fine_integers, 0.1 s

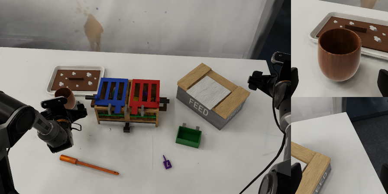R 387 -414 268, 77 -23 -59, -29 -96 0, 98. L 388 280 72, 85 31 -42, 34 -94 0, 99. Camera -152 -69 821, 63 5 -77, 8 -100 0
38700,-41446,26809,26607,-3991,13528,9839,38804,27976,7214,-24655,-4300,-15712,9904

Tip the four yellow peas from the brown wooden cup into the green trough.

38743,-41437,27277,26434,-3897,13719,9942,40340,28441,6496,-24670,-4290,-15722,9943
